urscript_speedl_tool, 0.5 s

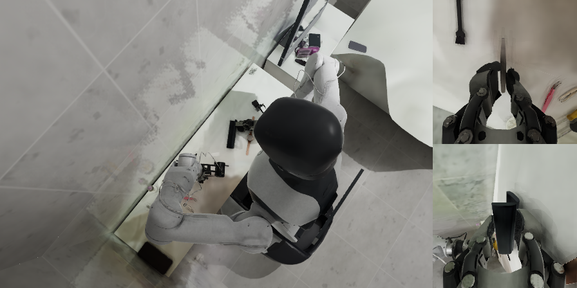R 115 1353 406, -94 33 13, 33 94 0, 31. L -48 1329 139, 29 96 -5, -5 -3 -100, 7. Camera 1383, 0 98 22, 100 0 0

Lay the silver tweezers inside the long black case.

speedl(in_tool([0.000, 0.000, 0.000, 0.00, 0.00, 0.00]), a=5) # right
rq_move(219) # right
speedl(in_tool([0.049, -0.101, -0.018, 0.06, 0.12, -0.67]), a=5) # left
rq_move(255) # left
